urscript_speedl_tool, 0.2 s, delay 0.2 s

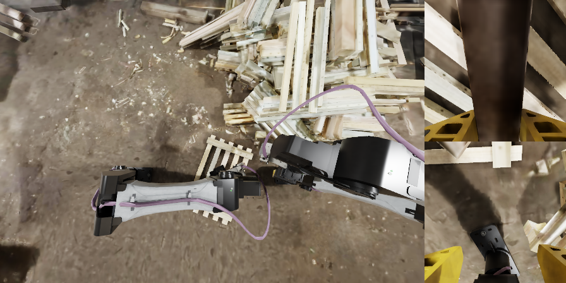R 236 427 -7, 1 100 -1, 36 0 93, 61. L 29 542 -74, -2 100 0, 41 0 -91, 29. Camera 606, -1 99 16, 100 1 0

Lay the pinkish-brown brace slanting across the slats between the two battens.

speedl(in_tool([0.000, 0.000, 0.000, 0.00, 0.00, 0.00]), a=5) # right
rq_move(87) # right
speedl(in_tool([-0.006, 0.000, 0.045, 0.00, 0.00, 0.00]), a=5) # left
rq_move(213) # left
